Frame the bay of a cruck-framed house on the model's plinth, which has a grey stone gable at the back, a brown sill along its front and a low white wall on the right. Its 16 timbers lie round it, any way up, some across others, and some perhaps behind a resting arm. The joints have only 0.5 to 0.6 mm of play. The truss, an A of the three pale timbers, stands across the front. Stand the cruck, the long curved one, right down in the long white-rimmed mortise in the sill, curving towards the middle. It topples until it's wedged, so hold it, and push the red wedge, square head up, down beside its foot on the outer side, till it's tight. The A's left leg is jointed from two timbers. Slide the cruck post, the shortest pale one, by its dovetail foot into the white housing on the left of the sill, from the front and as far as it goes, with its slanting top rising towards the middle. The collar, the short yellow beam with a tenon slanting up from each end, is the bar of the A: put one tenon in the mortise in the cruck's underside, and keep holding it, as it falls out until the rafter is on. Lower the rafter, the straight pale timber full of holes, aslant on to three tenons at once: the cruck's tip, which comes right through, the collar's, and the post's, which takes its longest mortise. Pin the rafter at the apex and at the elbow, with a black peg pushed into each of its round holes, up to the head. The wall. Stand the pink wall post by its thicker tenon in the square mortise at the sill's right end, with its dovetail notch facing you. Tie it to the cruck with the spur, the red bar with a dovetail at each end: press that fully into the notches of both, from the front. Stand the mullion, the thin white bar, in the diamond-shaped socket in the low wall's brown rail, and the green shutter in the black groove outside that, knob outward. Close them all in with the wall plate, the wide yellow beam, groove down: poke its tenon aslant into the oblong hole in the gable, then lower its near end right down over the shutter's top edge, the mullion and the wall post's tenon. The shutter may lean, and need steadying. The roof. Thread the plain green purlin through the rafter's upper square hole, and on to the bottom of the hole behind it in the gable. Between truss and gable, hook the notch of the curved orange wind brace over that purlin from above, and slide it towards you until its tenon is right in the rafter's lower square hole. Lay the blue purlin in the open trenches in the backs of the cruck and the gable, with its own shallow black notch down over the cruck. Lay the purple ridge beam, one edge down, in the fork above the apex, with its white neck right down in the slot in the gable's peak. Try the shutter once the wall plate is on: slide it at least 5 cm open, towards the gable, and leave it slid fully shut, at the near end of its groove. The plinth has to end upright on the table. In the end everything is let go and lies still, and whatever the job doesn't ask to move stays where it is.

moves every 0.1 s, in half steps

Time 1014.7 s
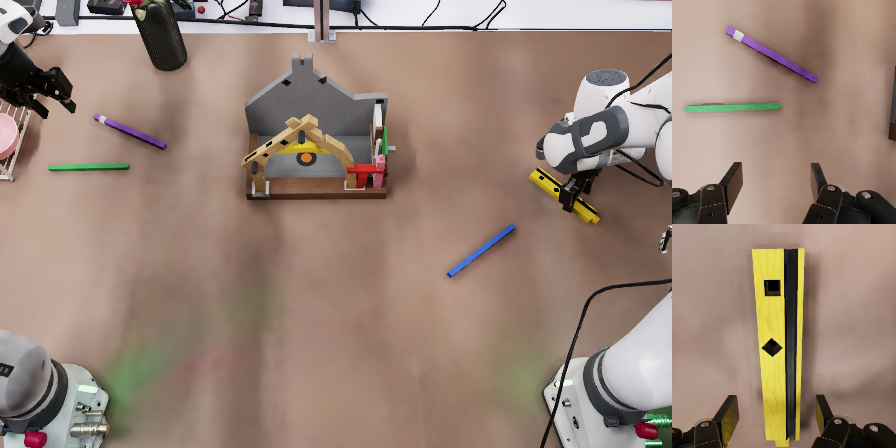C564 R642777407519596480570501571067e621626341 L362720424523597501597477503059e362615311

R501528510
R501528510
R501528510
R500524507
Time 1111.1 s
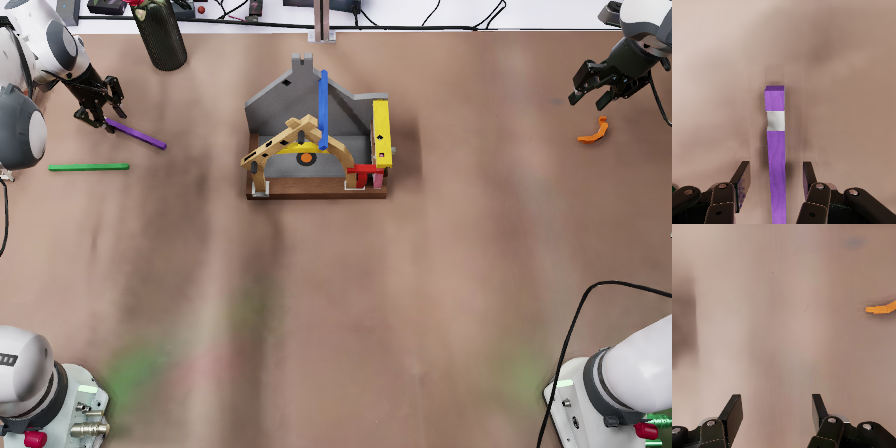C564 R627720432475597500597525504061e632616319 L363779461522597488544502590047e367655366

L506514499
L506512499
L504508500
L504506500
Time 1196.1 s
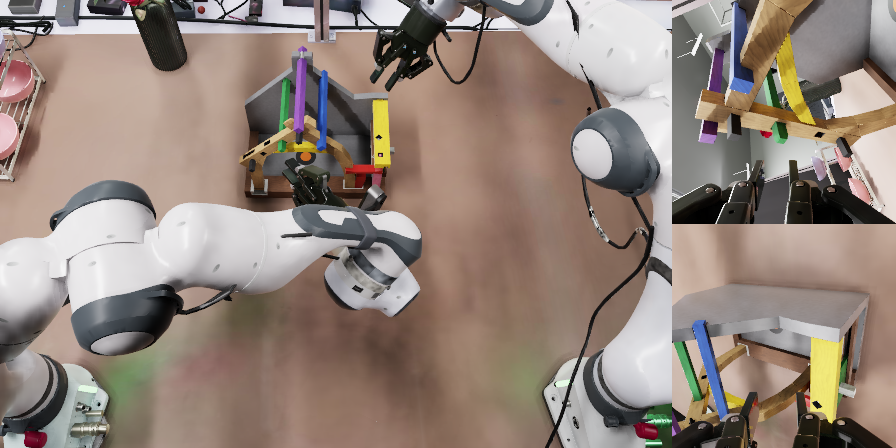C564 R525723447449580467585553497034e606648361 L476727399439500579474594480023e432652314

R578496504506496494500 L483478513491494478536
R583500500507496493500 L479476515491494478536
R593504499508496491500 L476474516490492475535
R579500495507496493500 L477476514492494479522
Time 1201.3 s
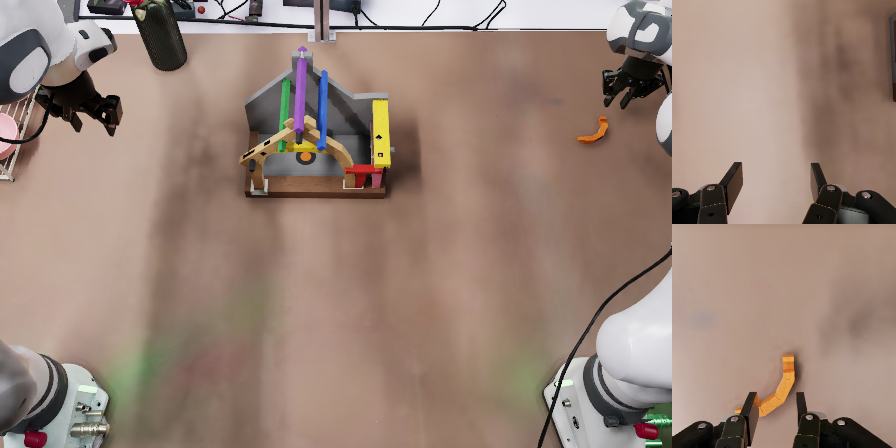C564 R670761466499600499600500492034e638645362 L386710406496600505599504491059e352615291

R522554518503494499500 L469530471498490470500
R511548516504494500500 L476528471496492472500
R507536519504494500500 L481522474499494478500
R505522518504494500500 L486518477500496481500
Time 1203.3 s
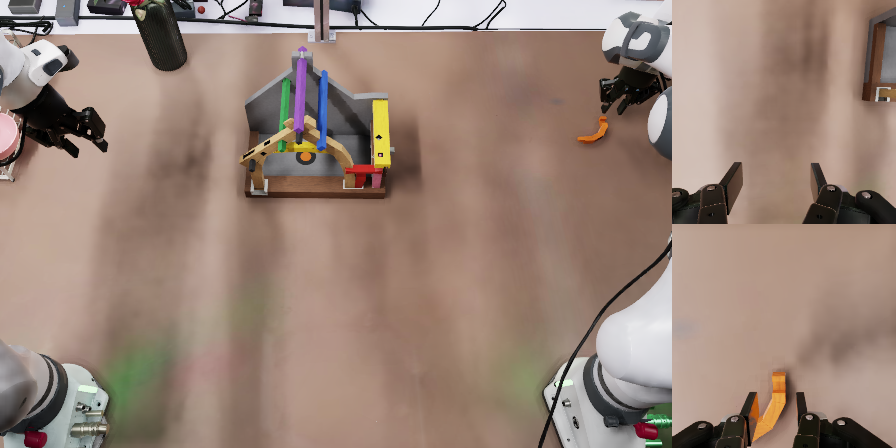C564 R673769469500600500600500494034e639650366 L382719400524597501597476504059e346616288

L494502501
L493502503
L495502504
L498502503
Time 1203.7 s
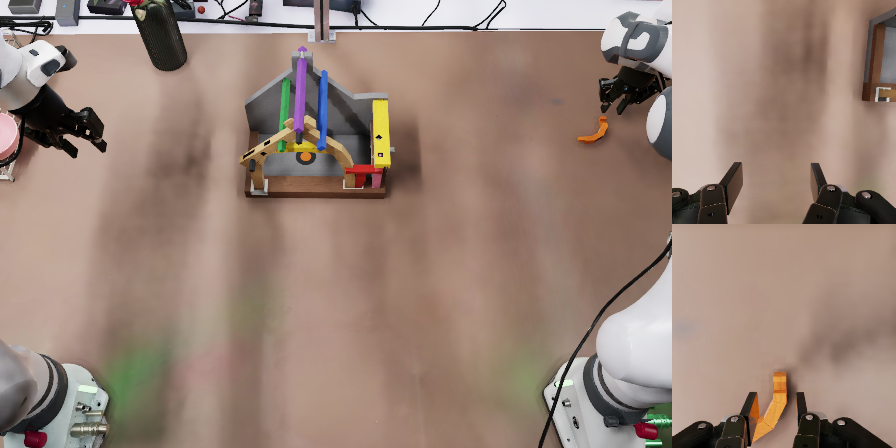C564 R672769469500600500600500495034e638650366 L382719400524597501597476504059e345616288

L498502503
L498502503
L498502503
L498502503
L498502503
R499516497500500500514 L498502503
R499532497500500500513 L498504503
R500544496500500500513 L498504503
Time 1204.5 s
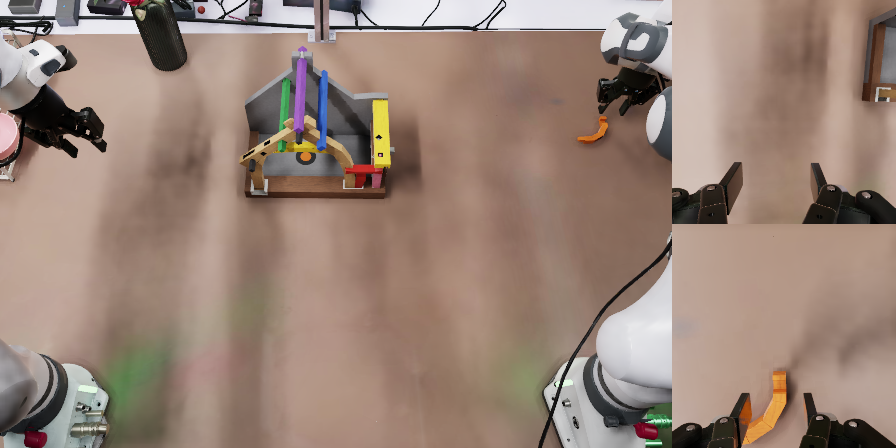C564 R672770468500600500600500494047e638651366 L382719400524597501597476504059e345616288

R503550499 L498504503
R502548501 L498502503
R501540506
R500532507 L500500504
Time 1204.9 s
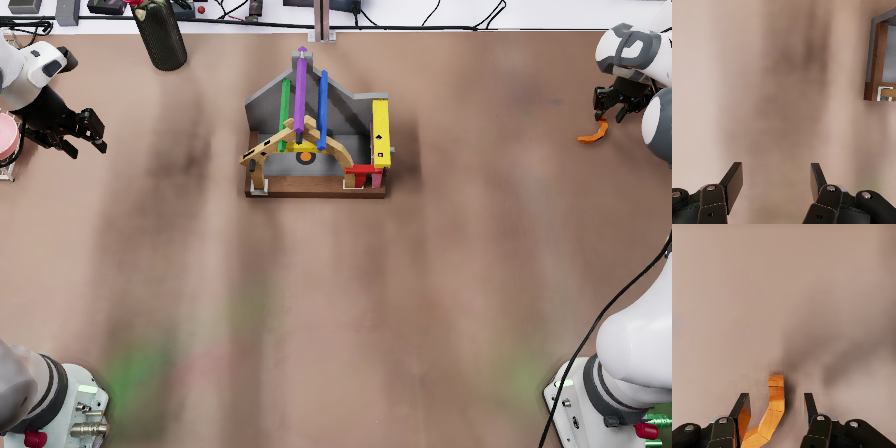C564 R673776467500600499600500494048e638653368 L382720400524597501597476504059e346616288

R500522507 L500498504
R499520509 L500498504
R499520509 L499496502
R499520509 L499498502
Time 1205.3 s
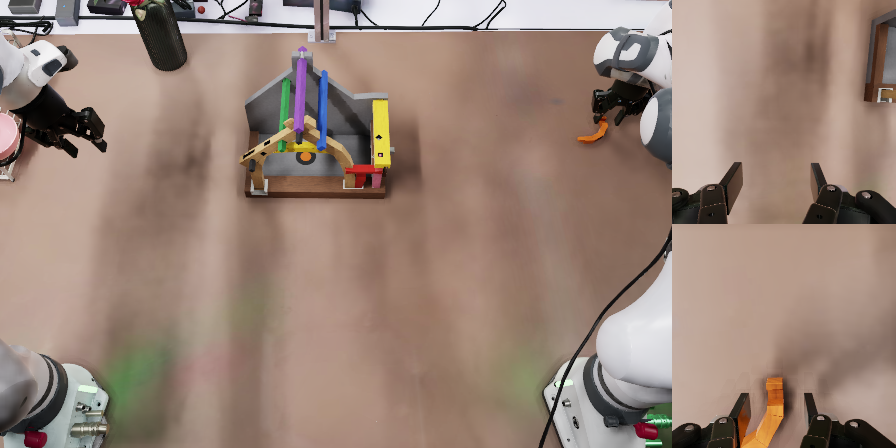C564 R673778467500600499600499494048e638654368 L381720401523597501597477504059e346616288

R499520509
R498518511
R498518511
R498514511
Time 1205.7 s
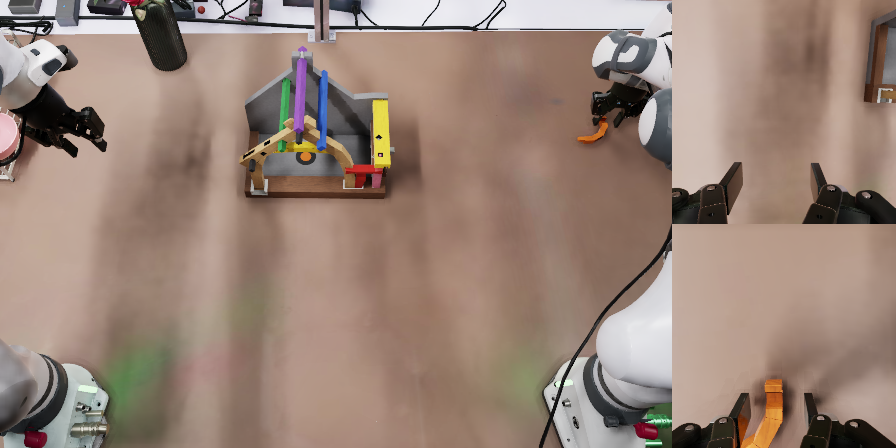C564 R673780467501600499600499494048e638655369 L381720401523597501597477504059e346616288

R498512511
R498510511
R497508512
R497508512
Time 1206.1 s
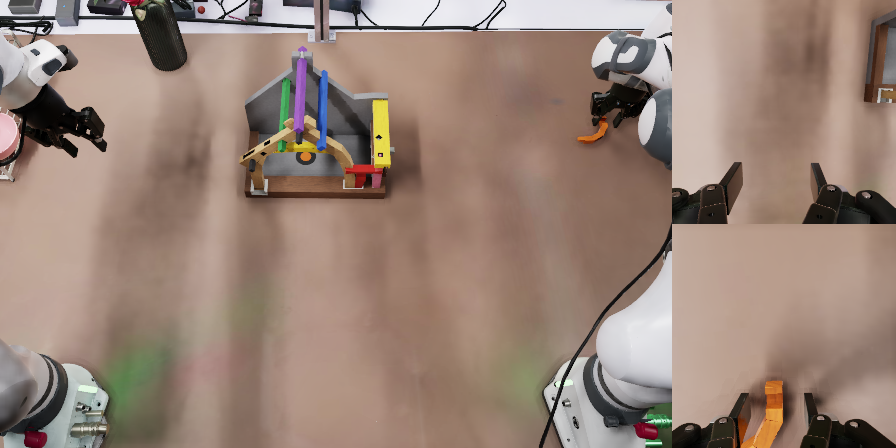C564 R673781467501600499600499494048e638655369 L381720401523597501597477504059e346616288

R498508511
R500506507
R503504507
R504500505
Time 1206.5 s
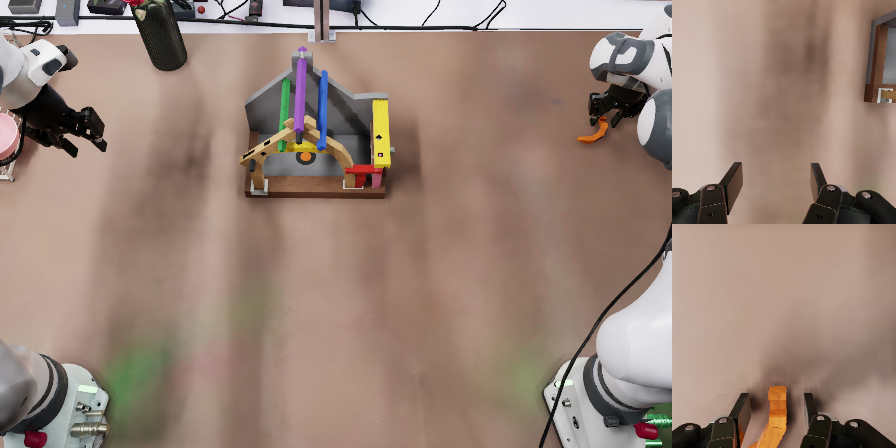C564 R672782468500600500600500495048e639656369 L381720401523597501597477504059e346616288

R502498504
hold
hold
hold
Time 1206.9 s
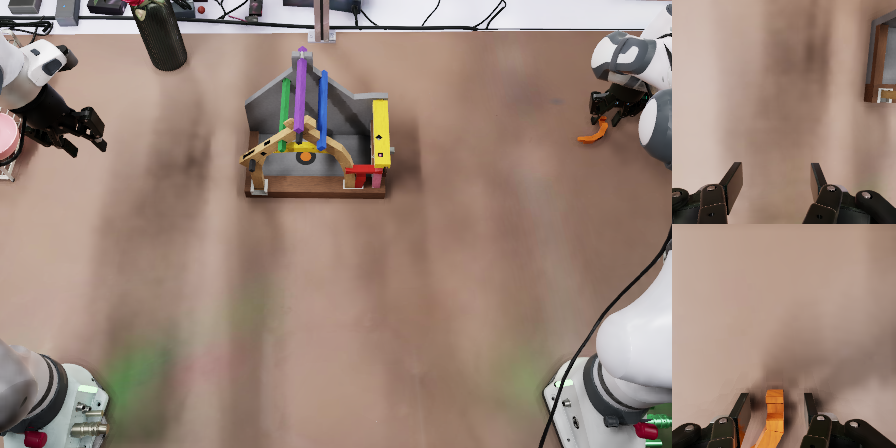C564 R673781469500600501600500495048e639656369 L381720401523597501597477504059e346616288

hold
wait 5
R500500496499500502460
R500500496499500502460
R499500497499500502460
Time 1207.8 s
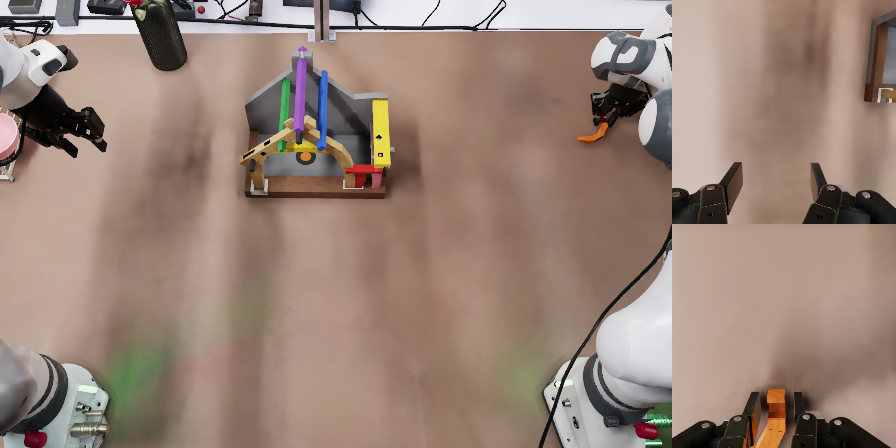C564 R673781468500600500600500495023e639656369 L381720401523597501597477504059e346616288

R501500498500500500470
R501500498500500500486
R501500498500500500487
R501500498500500500487
R501500498500500500487
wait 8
R499484497 L504472500506502499500
R499468497 L509444501509504496500
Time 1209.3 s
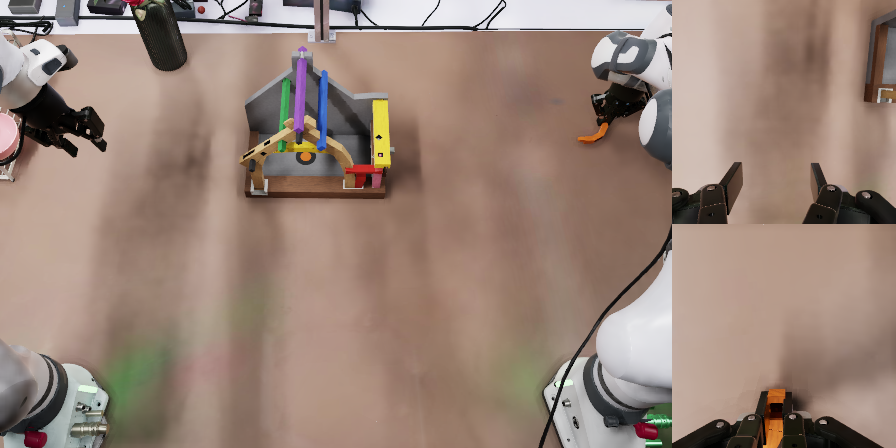C564 R673781468500600500600500495014e639656369 L381719401523597501597477504059e346616288

R499458497 L526420500513506494500
R499446497 L541402495514506492500
R497442498 L550400489515506491500
R495440497505496508490 L561406486514504492480
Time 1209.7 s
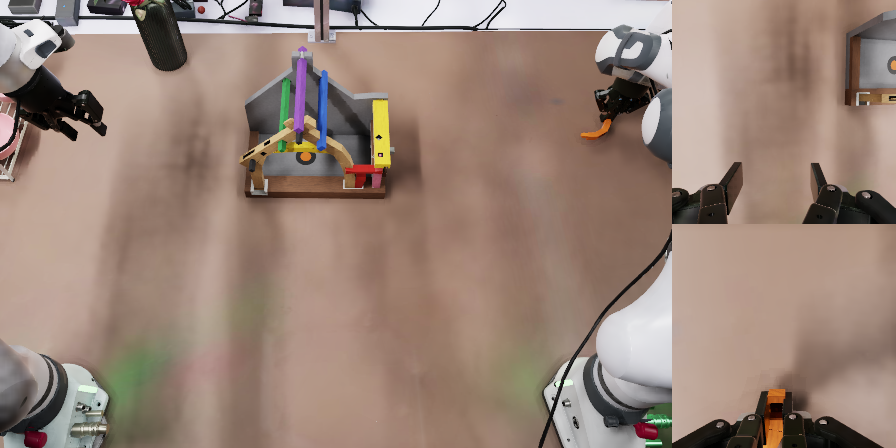C564 R673777469499600501600501495014e640654368 L386707403526596506597474498059e344617284

R492440495509494513490 L568414486513502491480
R490440489512490519490 L578418485511502490481
R489454484508494517490 L561440486508500491500
R477436476516490524490 L580432486507500488500
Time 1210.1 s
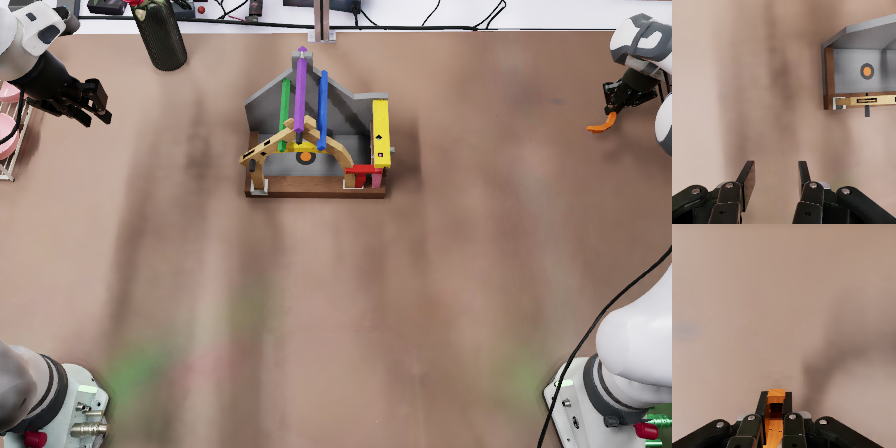C564 R673771469491599505600509499014e642650365 L394697403527596511596473494039e343618281

R466416472520486532490 L598420486507502485500
R449390461526482538490 L623404485508502484500
R441370451529480540490 L637396485508504484500e507498500
R423360438528480541490 L640396484508504484500e514496504
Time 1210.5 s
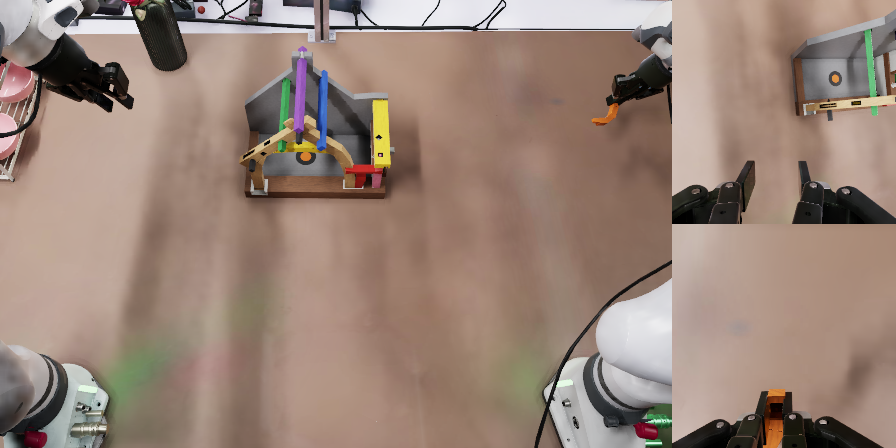C564 R668759468471594517596528510014e647642357 L409685403532594515595469490039e343618281

R411358427528478541490 L639398486505504484500
R397362423528480539490 L636406491505502484500
R390370419527480536490 L639410497503502483500
R397392423521484530490 L627426502502502485500
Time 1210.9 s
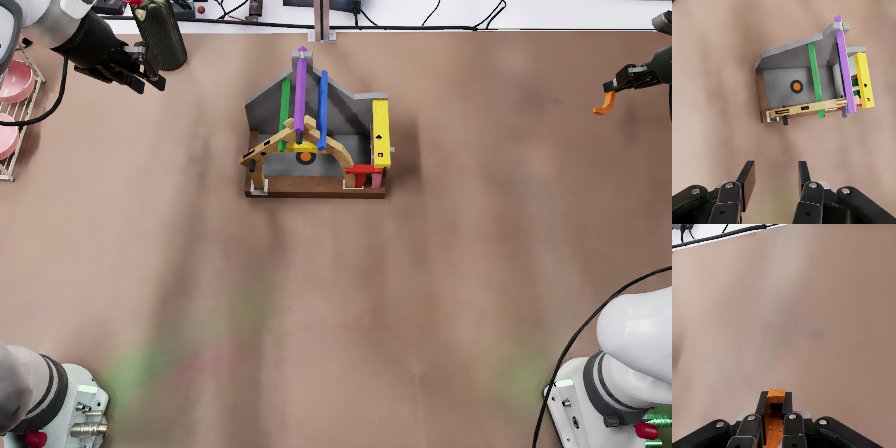C564 R654739461449582526585545526014e648630344 L427671401538591519592464484039e345617282

R405410429517486525490 L617438505501502487500
R415424437513488520490 L607446506500502488500
R438446449510492514490 L585460508499500490500
R440450453510494514490 L586460507499500487500
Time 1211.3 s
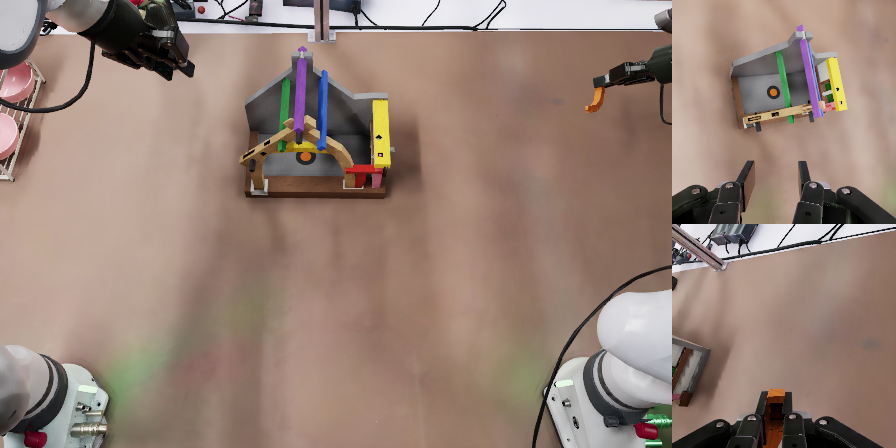C564 R642728455438573529578552535014e645624336 L439664401541589519591462481039e349616286

R435448452509494515490 L588460506499500487500
R426442449512492519490 L597454504500500486500
R442450454509494513490 L585462504501500487500
R438450452509494513490 L590464507502500485500
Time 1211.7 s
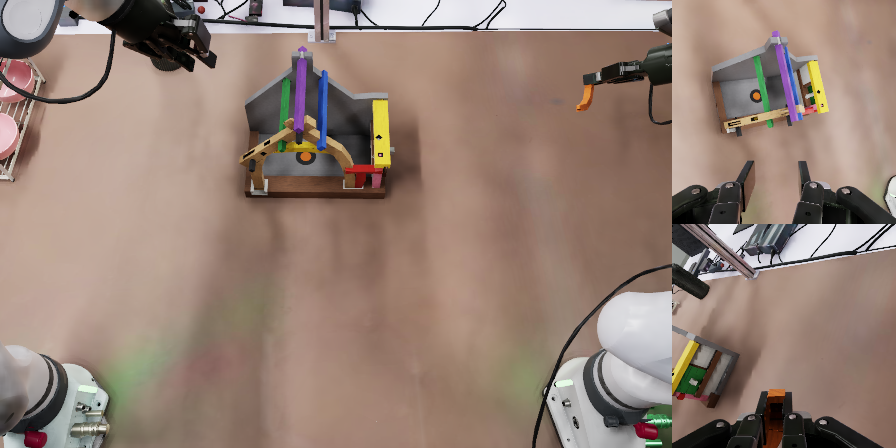C564 R633722451430565530571557542014e642622331 L449659401545587519589460478039e352615290

R433448453510494514490 L596466509501502484500
R423444449511492516490 L605466509502502482500
R439456454509494513490 L589472509501502484500
R435458452509494513490 L587482512502502482500
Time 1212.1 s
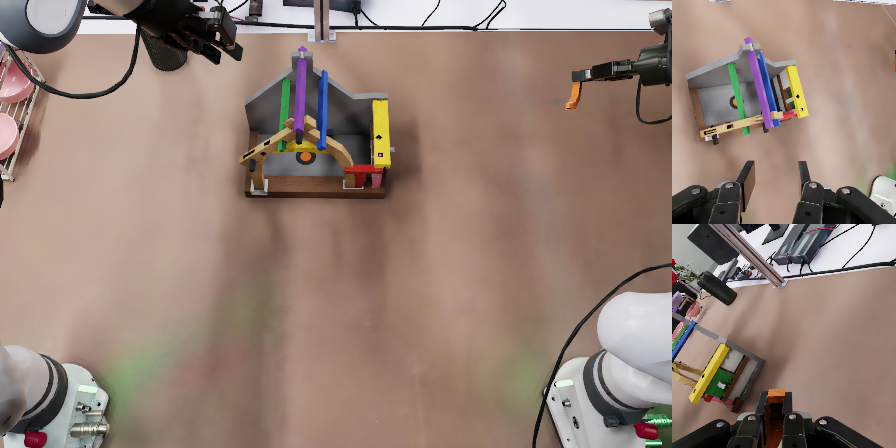C564 R623715447424557531564560548014e640619326 L460655401549585519586456475039e356614293

R430456454509494513490 L584490513502504482500
R420452450509494515490 L587496512503506481500
R435462457507496511490 L572498510503506483500
R432462455508494510490 L564506512502506485500
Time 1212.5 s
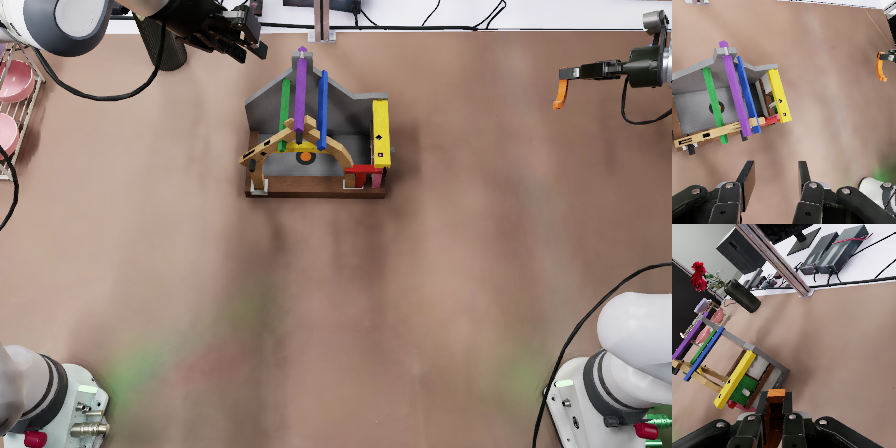C564 R613709443418548531557562554014e637618322 L469656402554582518583451472039e359614296

R424462455509494513490 L556512512502506485500
R414458453510492514490 L555518513503506483500
R428468457507494511490 L546514513502504485500
R426468456506494509490 L540518511500502488500
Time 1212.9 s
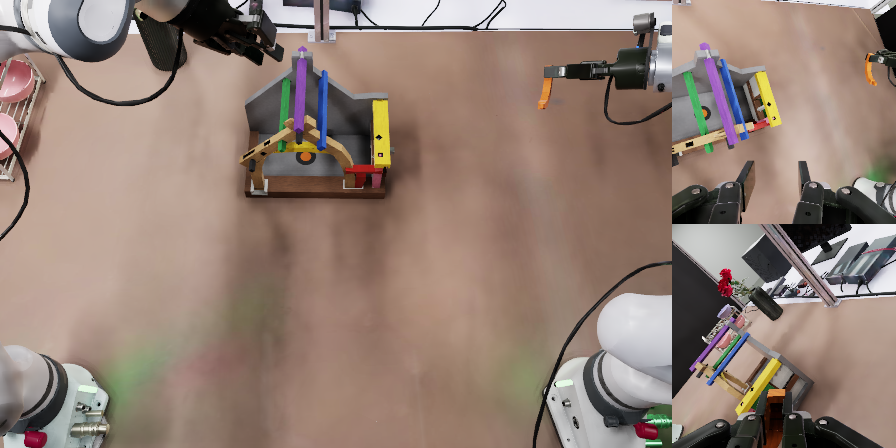C564 R603704440413539530549563560014e635616319 L475658404558580517580449469039e362614298

R423466457507494511490 L534518510501500491500
R413462455509494515490 L532518509501500491500
R428470460507494511490 L529512506501500491500
R425472458507494511490 L529514506501500491500
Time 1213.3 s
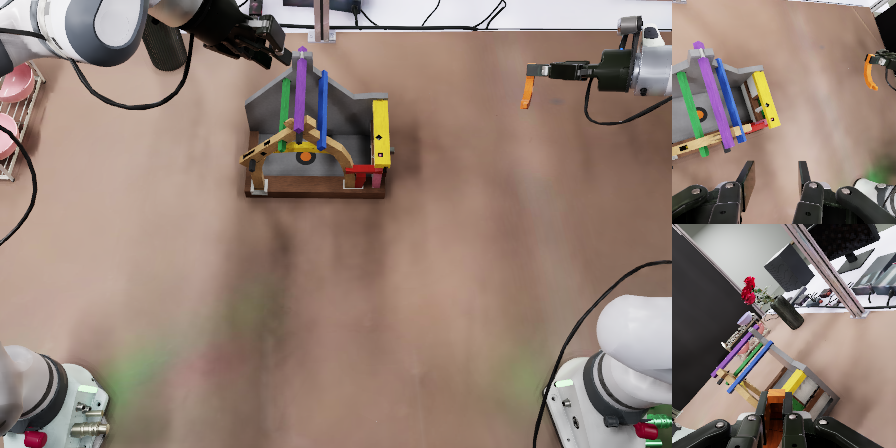C564 R592699436409530528541563566014e632616317 L478661404558580517580448469039e364614300

R422470458507494511490 L529516506501500491500
R412466456509492513490 L531518507501498491500
R427474459506494509490 L527516505501498491500
R424474459507494511490 L523510505501498491500
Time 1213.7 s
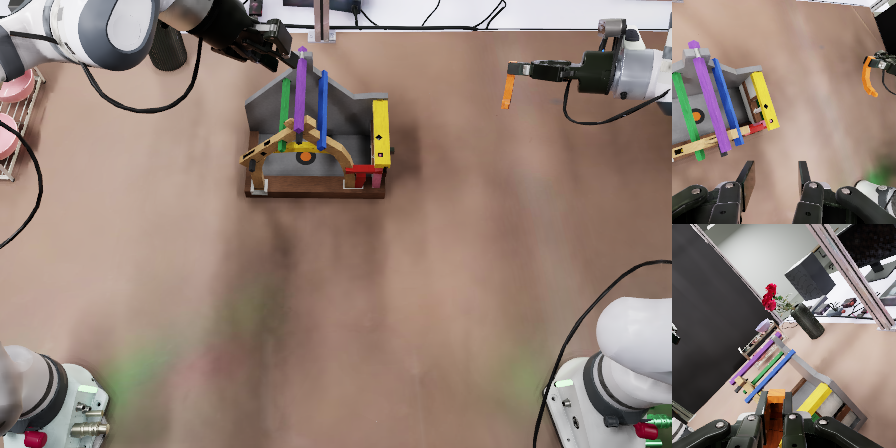C564 R581694434406521526534562571014e631615315 L480664405558580517580448469039e366614301

R420472459509494513490 L518506502501498491500
R412470456509492515490 L514500500501500491500
R428478460505492510490 L513498499501500491500
R426478460505492510490 L512498500501500491500
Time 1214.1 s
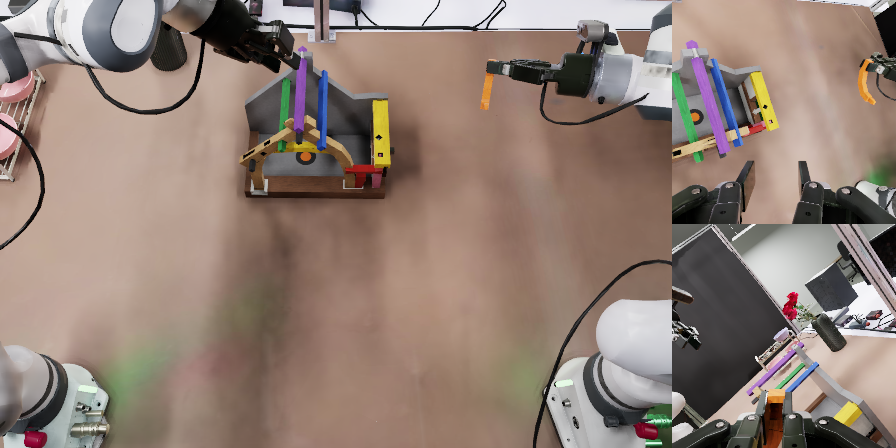C564 R569690431403512523526560576014e629615315 L481664405559579517579448469039e366614302

R422476463507492511490 L512498500500498493500
R411472461509492515490 L507502500500498493500
R424482464507492511490 L506504499
R421484464506490513490 L501504498
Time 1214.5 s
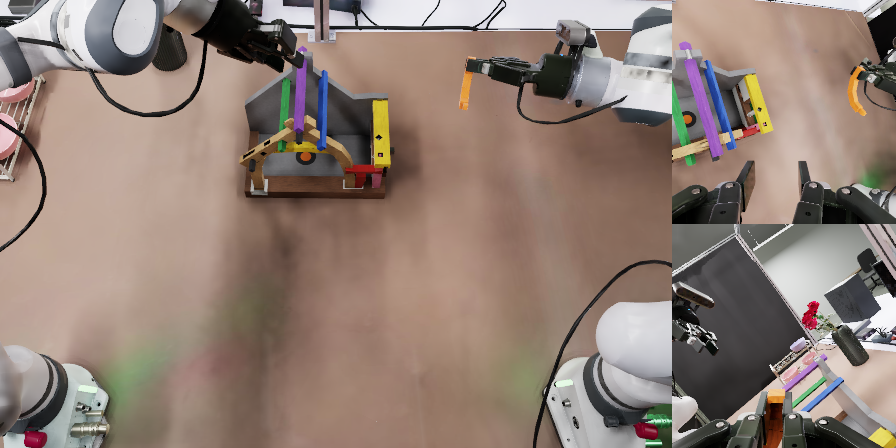C564 R558685427402502520518557580014e628615315 L482664406561577517578445469039e366614302

R419482468508490514490
R410480470510488518490
R423490475506490513490 L499496497
R419494478507488516490 L499496497
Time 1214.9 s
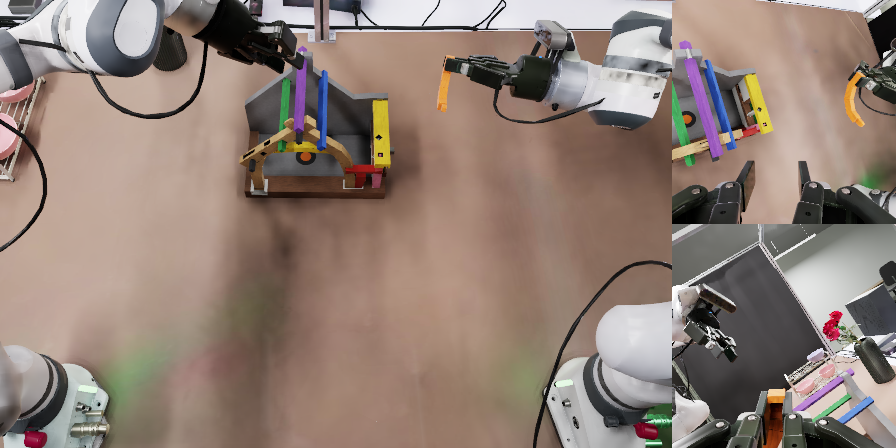C564 R547681424402493516510552585014e626616316 L482665406561577518578445469039e366614302

R415490482507488519490 L499496497
R406486484509486522490 L499496497
R419490489505488518490 L499496497
R415490492507486519490 L499496497
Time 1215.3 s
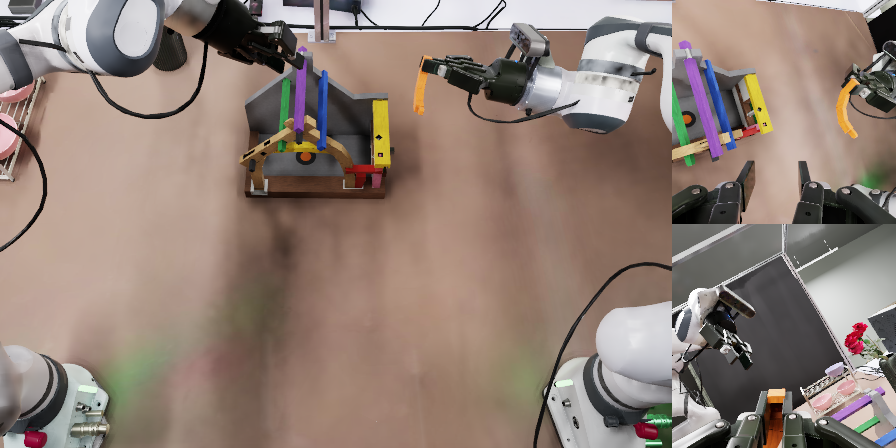C564 R536678421402483511502547588014e625617321 L482665406561577518578445469039e366614302

R412484494509486520490 L499496497
R401480492511484524490 L499496497
R416488494507486519490 L498496499
R413486495511484521490
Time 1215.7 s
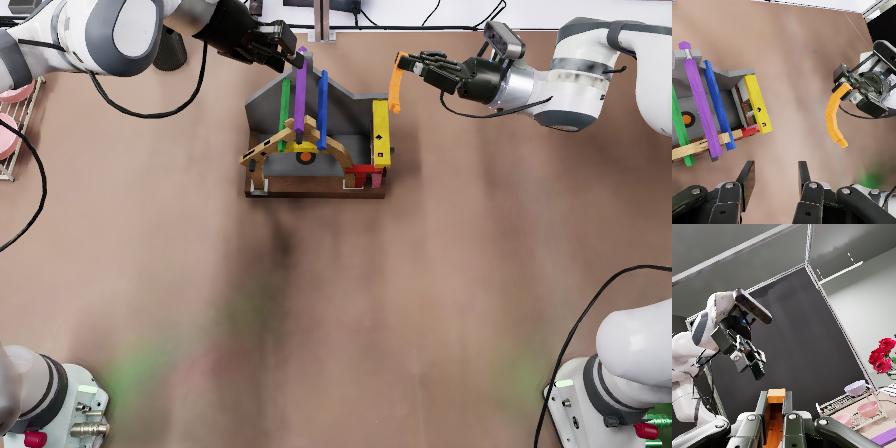C564 R525674419404472504492540591014e624619328 L482664406561577518578445469039e366614302

R411484496511484524490
R406480495515482526490
R399476496515480528490
R394474495518478532490
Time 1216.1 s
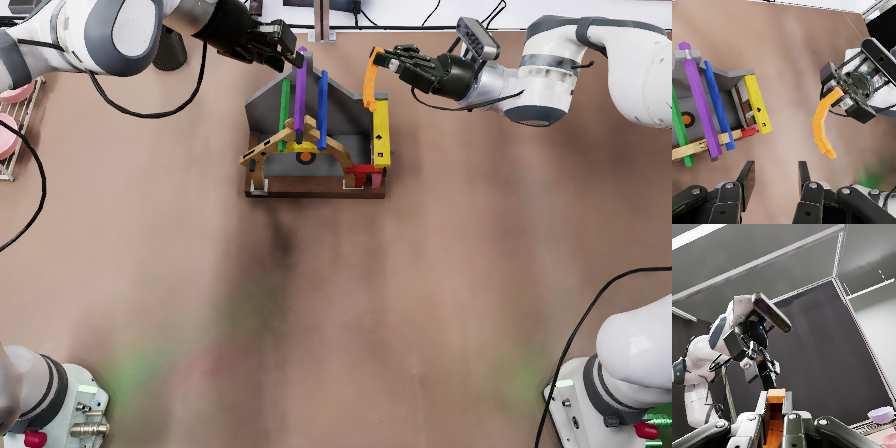C564 R514670418408460494482529594014e623624338 L482664406562577518578445469039e366614301

R411480499512480529490e485566599
R411478499516478531490e479578605
R419478497518478532490
R435484495516478527490
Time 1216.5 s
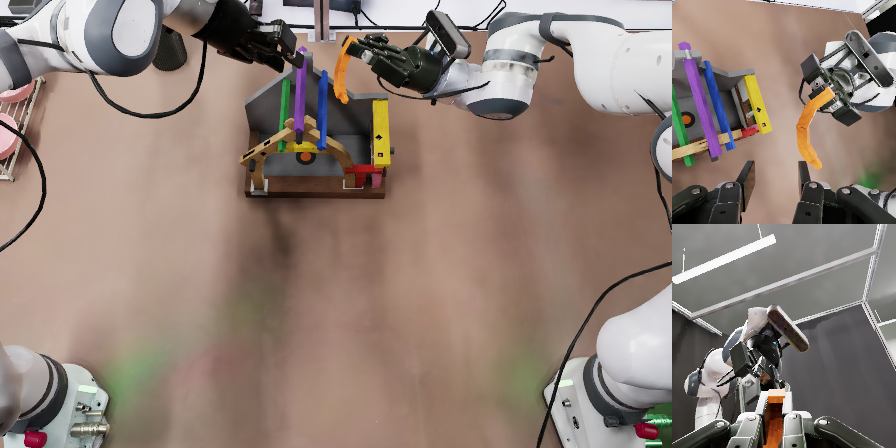C564 R503664418417446485472517595014e620633350 L482664406562577518578445469039e366614301

R440488491518476523490
R446490485519476522490
R450490482519478519490
R455494481515480514490
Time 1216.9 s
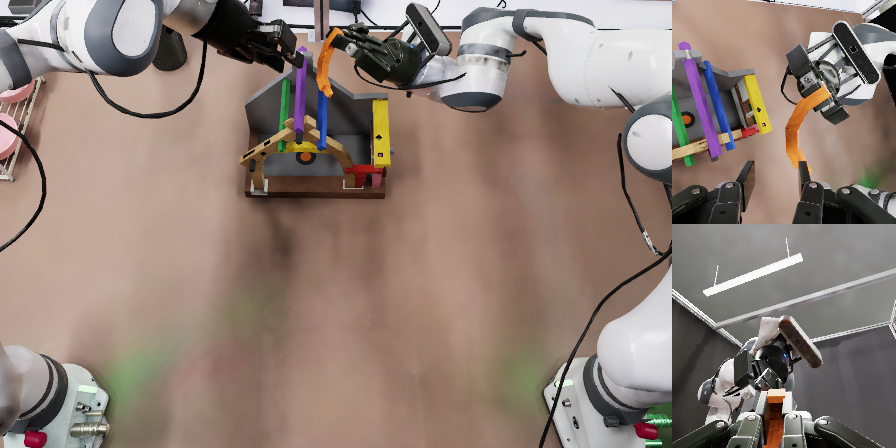C564 R497660419426438476466505594014e617641358 L482664406562577518578445469039e366614301

R462498478514480511490
R467500477514480511490
R470500476515480510490
R470502476514482509490
